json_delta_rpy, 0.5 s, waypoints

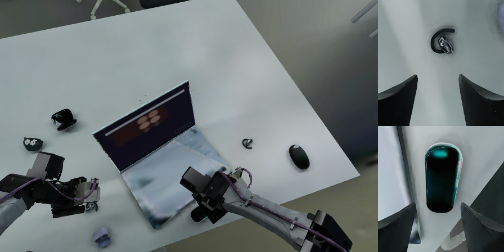R 205 -82 54, 13 -10 -99, -78 -63 -4, 60. L 200 346 74, 6 -34 -94, -99 -17 0, 55. Camera 64 -19 895, 47 0 -88, 4 -100 1

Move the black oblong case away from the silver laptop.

{"right": {"position": {"x": -1.9, "y": -4.1, "z": -32.0}, "rotation": {"roll": -2.4, "pitch": 1.5, "yaw": -0.2}}, "left": {"position": {"x": 0.3, "y": 0.7, "z": -0.4}, "rotation": {"roll": 0.0, "pitch": 0.2, "yaw": 0.1}}}
